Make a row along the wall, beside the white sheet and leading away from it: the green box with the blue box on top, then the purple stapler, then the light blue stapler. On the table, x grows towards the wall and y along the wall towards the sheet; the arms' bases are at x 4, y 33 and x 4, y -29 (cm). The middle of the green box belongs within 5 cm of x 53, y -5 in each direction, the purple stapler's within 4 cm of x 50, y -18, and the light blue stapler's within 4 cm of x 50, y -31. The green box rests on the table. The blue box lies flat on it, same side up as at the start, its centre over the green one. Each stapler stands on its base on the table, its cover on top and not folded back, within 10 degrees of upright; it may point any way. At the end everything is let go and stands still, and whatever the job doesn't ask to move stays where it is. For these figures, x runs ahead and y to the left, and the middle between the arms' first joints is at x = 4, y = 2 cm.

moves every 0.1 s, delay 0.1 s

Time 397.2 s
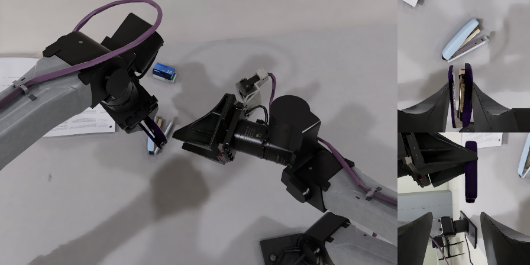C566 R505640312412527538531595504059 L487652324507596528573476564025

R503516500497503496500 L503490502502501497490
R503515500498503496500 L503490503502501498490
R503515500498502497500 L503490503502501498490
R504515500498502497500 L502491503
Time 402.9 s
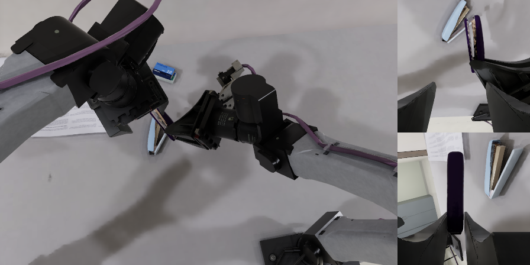C566 R501654324423552537554584494019 L488639319512593534587474543062

R517483529513494483490 L492523499508523514500
R519486532512494481490 L491521500509524514500
R521494536511494478490 L491520500509524514500
R524499539511495476490 L491520500509524514500
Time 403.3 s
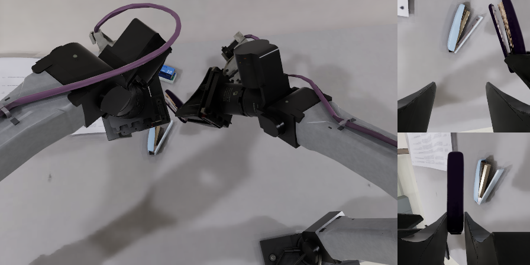C566 R506649332432564536569572501019 L488647319512592539596480518062

R525503543511495475490 L492521500509524514500
R526504544511495474490 L492521500509524515500
R527507546510495473490 L492522501508522514500
R529508546509495472490 L493523502508520513500
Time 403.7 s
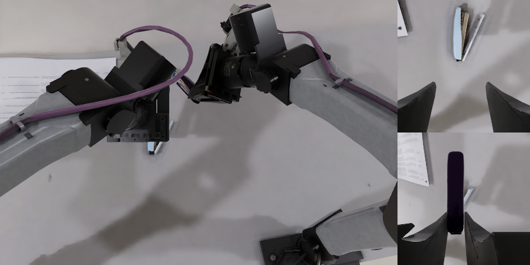C566 R514651345452580537587549507019 L489655319513589544599490490062

R522506534508496480490 L492515502506514510500
R524506534508496480490 L494517503504510509500
R526507535507496477490 L497521507505509507500
R521506530506497481490 L497518506503506506500
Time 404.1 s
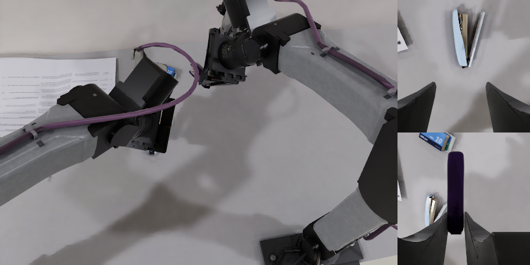C566 R519653355467586539594531513019 L489660320515587547597495478062

R524508532506498480490 L496524503500504507500
R527508534505498477490 L498527505500502506500
R527509536507498478490 L498530505499501506500
R527512531509498480490 L495530502498500507500
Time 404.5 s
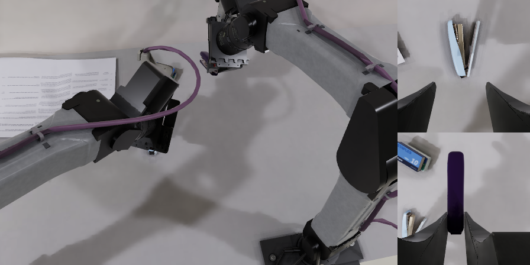C566 R524656364482589543598512516019 L490664322516586548597496475062

R522513520511499485490 L495522501498500506500
R517513514514500490490 L495517501499499506500
R515520501513500493490 L495515501499499505500
R515518493513500495490 L495515501499499505500
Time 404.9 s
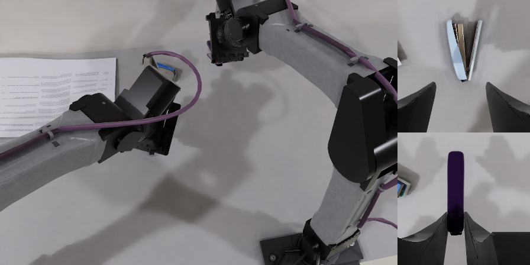C566 R527663370488583555599503516019 L490665322516586548597496475062

R512508493515500498490 L495515500499499505500
R509504493516500499490 L495515500498499505500
R508507491516500499490 L495515500498499505500
R508511490515500498490 L495515500499499505500
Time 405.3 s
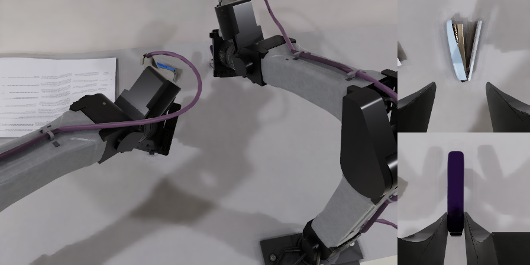C566 R528667370485570570598504517019 L490665322516586548597497475062

R509513490514500498490 L495514500499499505500
R509513491513501497490 L495514500499499505500
R510512491511501497490 L495514501498499505500
R509510492509501497490 L495514501498499505500
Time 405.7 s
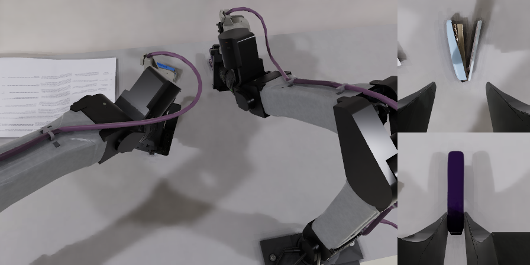C566 R528671369484559579598504517019 L490665322516586548597497475062

R508509493507501497490 L495514501499499505500
R507510494506501497490 L495513501499499505500
R507513494504501496490 L495513501499499505500
R508517493503501496490 L495513501499499505500
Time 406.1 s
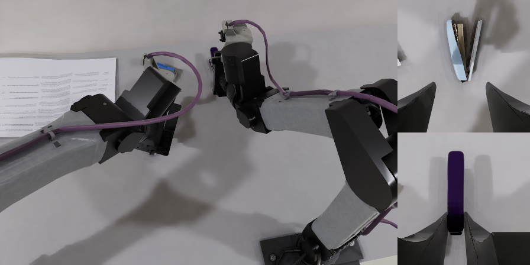C566 R528671369483550585598504517019 L490665322515586548597497475062

R508519493500500495490 L495513501499499505500
R508519492499500495490 L495513501499499505500
R507516493500500495490 L496511500499499504500
R506514494500500495490 L497507500
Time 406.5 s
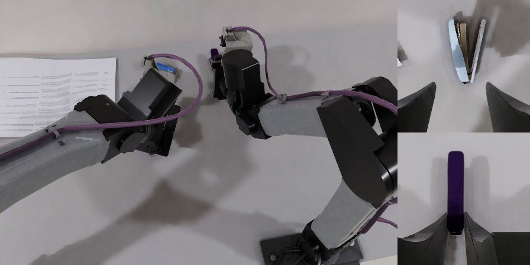C566 R529674369483547586598504517019 L489668322512587547597500476062

R506513493499501495490 L498503500
R506511493498501496490 L499502500
R506511493498501496490 L499502500
R506510494498500496490 L499502500
